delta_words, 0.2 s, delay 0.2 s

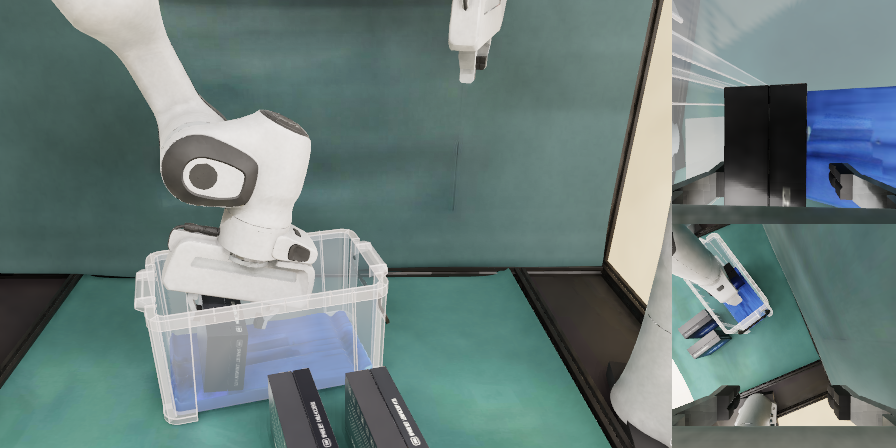R 188 153 834, 1 100 0, 37 -1 93, 78. L -149 470 707, -30 95 -9, 91 32 25, 78. Camera 563, 0 42 91, 100 0 0

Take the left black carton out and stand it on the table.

R tipaway 0 L up 5 near 1 tipaway 1 tipright 1 close 8
